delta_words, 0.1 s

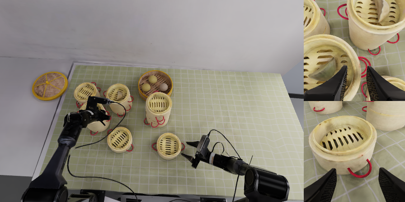R 192 884 177, -77 49 41, 47 1 88, 60. L -247 762 331, 11 85 51, 98 0 -21, 28. Camera 926, 1 89 46, 100 -1 0

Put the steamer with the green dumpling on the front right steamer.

R left 5 down 18 away 3 cw 1 tipright 1 open 1 L right 1 down 21 away 3 ccw 1 close 1
